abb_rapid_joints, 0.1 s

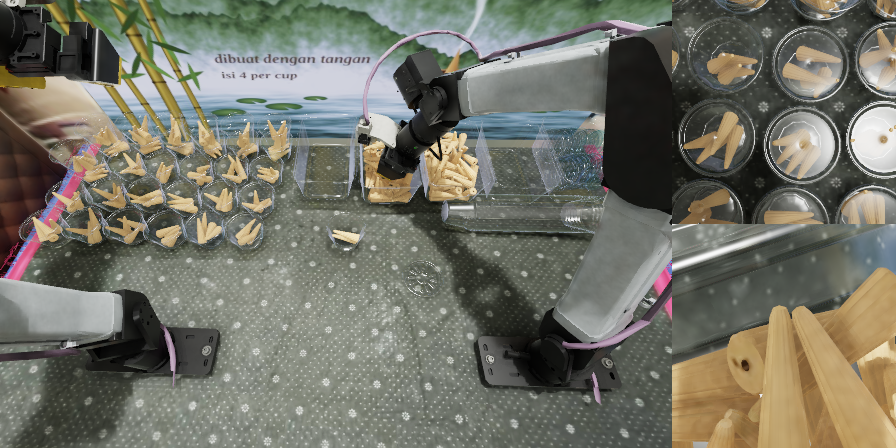R joints 28 111 74 -31 -14 -44, 366 -75 56, 21 38 -90, 95 -30 10, 19. L joints 14 77 98 -83 7 11, 275 357 314, 47 -1 -88, 2 -100 2, 94. Camera -81 4 552, 52 3 -85, 3 -100 -2
T_ROB_R: MoveAbsJ [27.6,110.7,73.7,-30.8,-13.8,-43.6], vmax, fine, tool0;
T_ROB_R: g_MoveTo 19.3;
T_ROB_L: MoveAbsJ [13.6,77.3,97.8,-83.4,6.6,10.7], vmax, fine, tool0;
T_ROB_L: g_MoveTo 94.4;

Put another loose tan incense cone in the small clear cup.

T_ROB_R: MoveAbsJ [27.8,110.1,75.8,-34.2,-14.0,-43.9], vmax, fine, tool0;
T_ROB_R: g_MoveTo 19.4;
